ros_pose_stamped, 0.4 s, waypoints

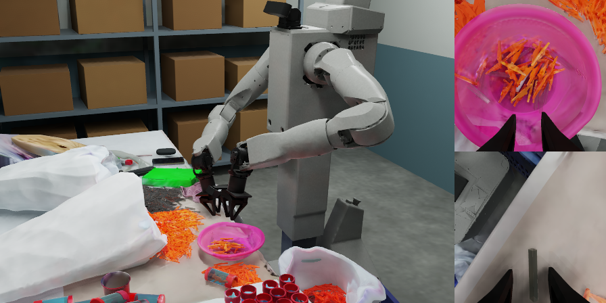R 421 66 15, -19 24 -95, 81 59 -1, 32. L 451 327 130, 22 5 -98, 20 -98 0, 24. Camera 951 1708 897, -31 -89 -34, -94 33 0
right_pose: {position: {x: 0.4205, y: 0.0656, z: 0.0149}, orientation: {x: -0.446, y: -0.881, z: -0.066, w: 0.141}}
right_gripper: {position: 0.0318}
left_pose: {position: {x: 0.4508, y: 0.3267, z: 0.1300}, orientation: {x: -0.989, y: -0.102, z: -0.110, w: 0.012}}
left_gripper: {position: 0.0236}

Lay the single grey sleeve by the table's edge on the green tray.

right_pose: {position: {x: 0.4197, y: 0.0670, z: 0.0143}, orientation: {x: -0.446, y: -0.881, z: -0.066, w: 0.141}}
right_gripper: {position: 0.0177}
left_pose: {position: {x: 0.4511, y: 0.3268, z: 0.1301}, orientation: {x: -0.988, y: -0.103, z: -0.111, w: 0.012}}
